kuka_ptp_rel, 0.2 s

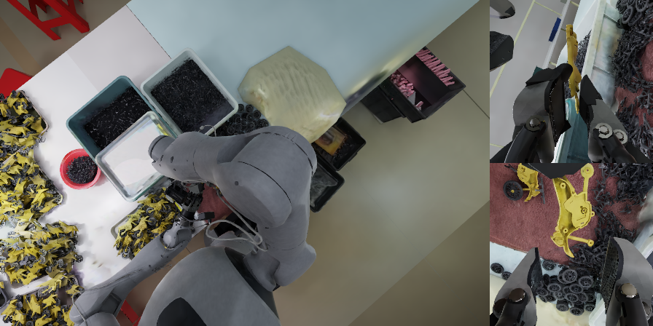R joints -118 76 111 -112 -7 -45 15, 328 -157 217, -14 9 -99, 94 33 -10, 50. L joints 36 -61 21 -99 115 41 -11, 288 -112 144, 44 -89 5, -37 -24 -90, 6. Camera 206 -293 930, 4 -3 -100, -64 -77 0

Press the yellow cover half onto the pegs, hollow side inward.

R: PTP_REL {A1 0.33, A2 0.77, A3 -0.39, A4 0.12, A5 0.02, A6 -0.06, A7 -0.86}
R: GRIP(50.5)
L: PTP_REL {A1 5.87, A2 1.50, A3 -7.25, A4 0.07, A5 -25.31, A6 -5.78, A7 19.66}
L: GRIP(0.0)
